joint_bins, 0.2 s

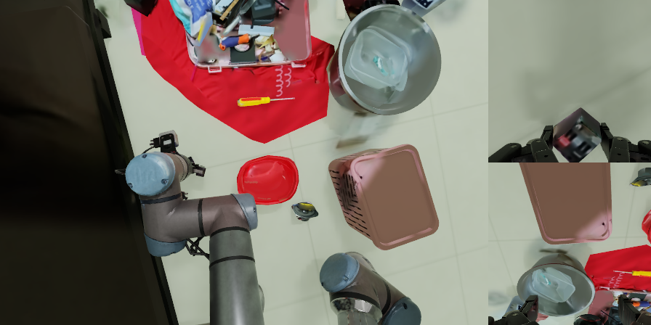R joints 45 -127 110 -95 -71 -42, 371 -283 413, 49 -4 -87, 3 100 -3, 87. L joints 87 -71 118 -136 -90 22, 514 296 5, 0 0 -100, 44 90 0, 55. Camera 521 153 654, -6 -7 -100, -20 -98 8

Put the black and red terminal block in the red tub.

128 128 128 128 128 128 254 125 117 125 142 128 123 44
